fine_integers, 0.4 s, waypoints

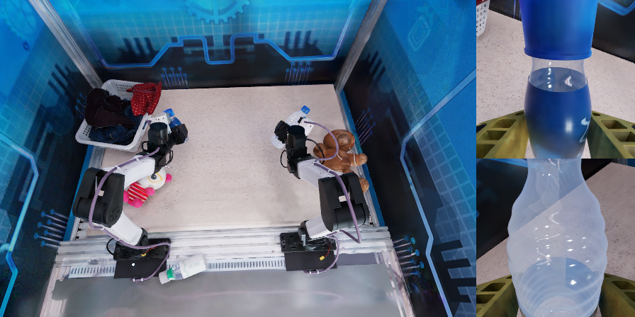R 420 -275 132, 91 -10 -41, -30 -83 -47, 63. L 447 183 123, 86 -19 -47, 0 -93 38, 46. Camera -144 -49 978, 46 -1 -89, -5 -100 -1
42019,-27504,13244,-23301,7752,-15576,6283,44721,18282,12274,24269,2779,13843,4647

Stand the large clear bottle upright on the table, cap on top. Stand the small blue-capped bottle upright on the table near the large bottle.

49466,-24039,16106,-22133,4103,-19101,5713,51519,13407,13312,22561,420,17263,4117
